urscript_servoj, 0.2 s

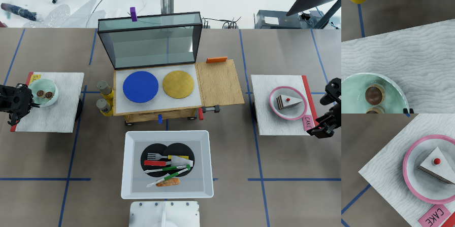R joints 53 -104 129 -80 121 5, 344 -516 212, 0 0 -100, 68 -73 0, 56. L joints -52 -86 -112 -117 -115 45, 467 482 158, 24 -5 -97, -95 17 -24, 4. Camera 177 -26 811, 35 -1 -94, -2 -100 0
servoj([0.9306, -1.8132, 2.2557, -1.4006, 2.1037, 0.0903]) # right
rq_move(93) # right
servoj([-0.9091, -1.5000, -1.9551, -2.0474, -2.0047, 0.7769]) # left
rq_move(244) # left

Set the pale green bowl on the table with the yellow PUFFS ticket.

rq_move(91) # right
servoj([-0.9001, -1.5025, -1.9467, -2.0563, -1.9983, 0.7701]) # left
rq_move(191) # left
